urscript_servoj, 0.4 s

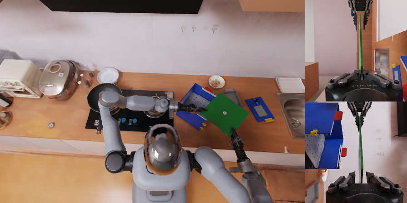R joints -13 -67 -90 131 -36 23 63, 193 -447 292, 99 10 0, 0 -1 100, 24. L joints 151 73 -95 -100 4 -15 -24, 330 -316 294, -17 -98 0, 0 0 -100, 4. Camera -138 24 1257, 49 1 -87, -2 -100 -2
servoj([-0.2279, -1.1643, -1.5643, 2.2858, -0.6294, 0.3988, 1.0930]) # right
rq_move(194) # right
servoj([2.6375, 1.2674, -1.6523, -1.7372, 0.0699, -0.2588, -0.4153]) # left
rq_move(245) # left

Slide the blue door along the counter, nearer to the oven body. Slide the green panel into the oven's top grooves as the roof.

servoj([-0.2261, -1.1628, -1.5632, 2.2879, -0.6293, 0.3902, 1.0907]) # right
rq_move(255) # right
servoj([2.6377, 1.2676, -1.6523, -1.7371, 0.0698, -0.2586, -0.4142]) # left
rq_move(255) # left
